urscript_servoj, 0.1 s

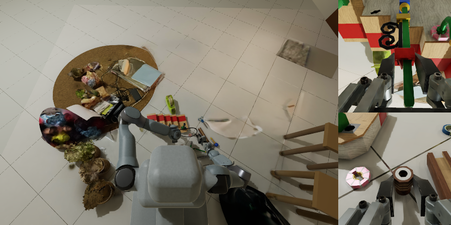R joints -62 46 -24 60 47 29 -5, 410 -299 28, 79 35 -50, 40 -92 0, 23. L joints 160 80 -85 -102 36 32 68, 434 -4 227, 49 8 -87, -19 98 -2, 25. Camera 27 25 1453, 41 -1 -91, 0 -100 2
servoj([-1.0895, 0.7979, -0.4194, 1.0546, 0.8195, 0.5098, -0.0869]) # right
rq_move(197) # right
servoj([2.7911, 1.3940, -1.4837, -1.7770, 0.6226, 0.5650, 1.1854]) # left
rq_move(193) # left

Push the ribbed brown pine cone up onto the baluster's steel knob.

servoj([-1.1100, 0.7558, -0.4178, 1.1466, 0.8156, 0.4791, -0.0409]) # right
rq_move(255) # right
servoj([2.7931, 1.3930, -1.4819, -1.7755, 0.6199, 0.5610, 1.1860]) # left
rq_move(255) # left
